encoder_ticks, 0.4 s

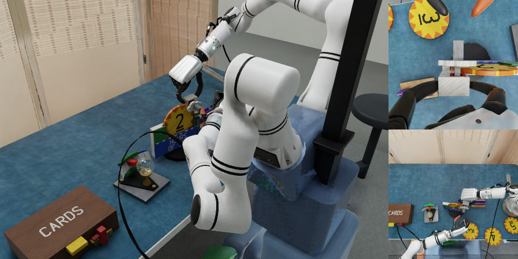R joints 79 -73 -19 -46 -128 67 56, 430 -110 180, -24 7 -97, 20 98 2, 44, tips 1 90 127, -11 129 157, -18 81 95, -35 85 84, -51 84 72. L joints -3 -128 -50 -96 -118 28 14, 331 -81 190, 88 -24 -41, -24 -97 4, 30, tips 2 90 125, 20 118 157, 26 76 99, 42 76 86, 54 81 69. Camera -267 719 762, 53 -65 -55, -77 -63 0
2948,1218,1831,1521,593,2805,2684,44,1,90,127,-11,129,157,-18,81,95,-35,85,84,-51,84,72,2015,592,1480,952,703,2368,2210,30,2,90,125,20,118,157,26,76,99,42,76,86,54,81,69

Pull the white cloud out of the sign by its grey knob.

2948,1218,1831,1521,593,2805,2683,0,1,90,127,-11,128,157,-18,81,95,-35,85,84,-51,84,72,1902,576,1421,1073,584,2380,2299,36,1,91,125,20,117,157,26,76,99,42,76,86,54,81,69
